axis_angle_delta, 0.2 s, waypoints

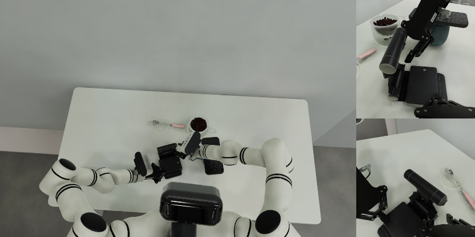R 382 2 60, 31 56 -77, 88 -48 1, 34. L 283 74 32, 24 -63 -74, -93 -36 0, 0. Camera -32 2 1367, 40 0 -92, -2 -100 -1

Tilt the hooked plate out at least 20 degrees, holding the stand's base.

right position: -0.1 0.8 -1.1; rotation: 0.70 0.49 0.52 0.3; gripper: 3.3
left position: -0.3 0.8 -0.8; rotation: 0.91 0.38 0.15 1.6
